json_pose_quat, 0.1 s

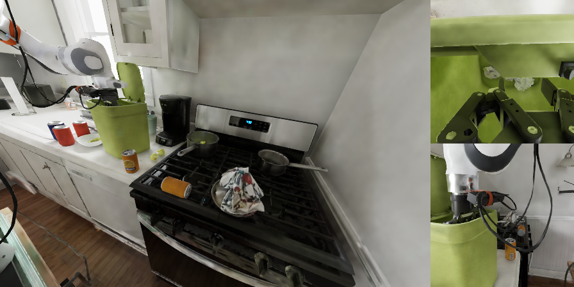R 512 179 185, 8 0 -100, 5 100 0, 57. Camera 139 -589 438, 82 37 -44, 46 -88 10
{"arm": {"position": [0.512, 0.179, 0.185], "rotation": [0.040, 0.023, 0.999, 0.000], "gripper": 0.057}}

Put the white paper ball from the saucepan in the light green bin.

{"arm": {"position": [0.509, 0.173, 0.235], "rotation": [0.054, 0.024, 0.998, -0.002]}}
